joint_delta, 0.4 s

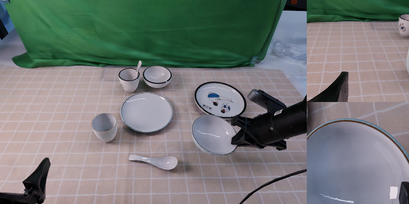R joints 3 85 -44 25 36 2, 284 -202 89, 25 34 -91, -23 -89 -39, 4. L joints -1 -1 2 -7 16 6, 177 286 154, 97 -5 -25, -5 -100 2, 99. Camera 14 31 518, 68 -2 -73, 1 -100 3

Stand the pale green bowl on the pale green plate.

R612593386423476670496
